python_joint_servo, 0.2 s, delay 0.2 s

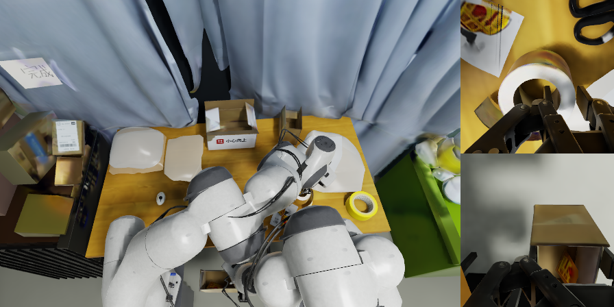R joints 113 18 -13 -172 12 195 -3, 3 -7 -25, 10 9 -99, -100 1 -10, 67. L joints 99 -44 -154 -96 -25 135 49, 363 -270 44, 2 0 -100, 100 -6 2, 32. Camera -120 28 1127, 51 0 -86, 1 -100 0
right.servo_j([1.965, 0.322, -0.231, -3.006, 0.215, 3.396, -0.048])
right.gripper.move(0.067)
left.servo_j([1.727, -0.768, -2.687, -1.676, -0.438, 2.349, 0.854])
left.gripper.move(0.032)

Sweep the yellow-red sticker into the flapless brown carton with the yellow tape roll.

right.servo_j([1.963, 0.321, -0.227, -3.006, 0.217, 3.396, -0.048])
right.gripper.move(0.066)
left.servo_j([1.733, -0.786, -2.688, -1.653, -0.455, 2.326, 0.884])
left.gripper.move(0.033)
